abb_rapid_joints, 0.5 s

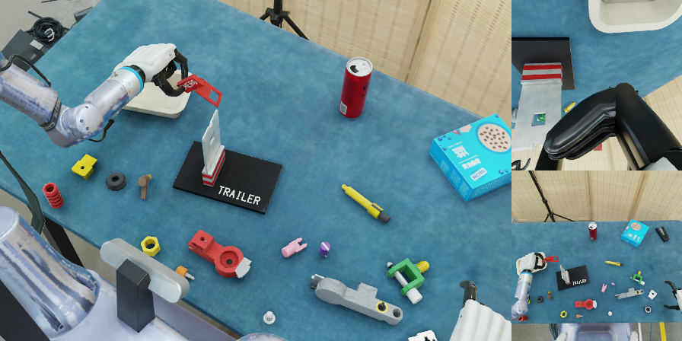R joints 7 -64 3 -97 -88 79 0, 332 -358 180, 31 67 -67, 91 -1 41, 106, tips -32 66 137, -40 157 139, -31 76 72, -48 78 65, -63 79 55. L joints -47 -76 -16 -93 20 61 21, 508 293 145, 34 -62 -71, 92 36 13, 9, tips 7 97 106, 30 107 135, 28 79 84, 44 75 72, 59 76 62. Camera -125 -304 1135, 46 31 -83, 55 -83 0
T_ROB_R: MoveAbsJ [7.3,-63.7,2.6,-96.9,-87.6,79.1,0.4], vmax, fine, tool0;
T_ROB_R: g_MoveTo 106.0;
T_ROB_R: Set_thumb [-32.2,65.6,137.3];
T_ROB_R: Set_index [-39.8,157.0,138.9];
T_ROB_R: Set_middle [-30.6,76.4,72.3];
T_ROB_R: Set_ring [-47.6,78.0,65.1];
T_ROB_R: Set_little [-62.7,79.3,54.7];
T_ROB_L: MoveAbsJ [-46.7,-76.3,-16.0,-92.6,19.9,61.5,20.8], vmax, fine, tool0;
T_ROB_L: g_MoveTo 9.1;
T_ROB_L: Set_thumb [7.0,97.2,106.3];
T_ROB_L: Set_index [29.6,106.8,135.5];
T_ROB_L: Set_middle [28.5,79.1,83.7];
T_ROB_L: Set_ring [43.7,74.6,72.3];
T_ROB_L: Set_little [58.8,76.0,61.9];

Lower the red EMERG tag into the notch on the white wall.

T_ROB_L: MoveAbsJ [-80.7,-75.9,-21.9,-99.3,-25.8,81.4,57.0], vmax, fine, tool0;
T_ROB_L: g_MoveTo 0.0;
T_ROB_L: Set_thumb [7.0,97.2,106.4];
T_ROB_L: Set_index [29.6,106.9,135.5];
